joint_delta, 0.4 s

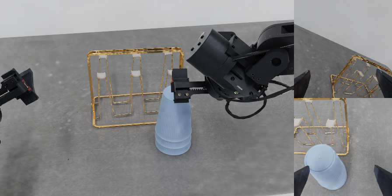R joints 64 62 48 -41 41 51, 219 -114 180, 76 10 -64, 5 -99 -9, 88. L joints -1 2 16 -17 15 -32, 217 249 225, 96 -28 -8, -20 -82 54, 88. Camera -340 74 598, 79 -11 -61, -13 -99 0

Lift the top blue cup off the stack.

R511599581429477545500
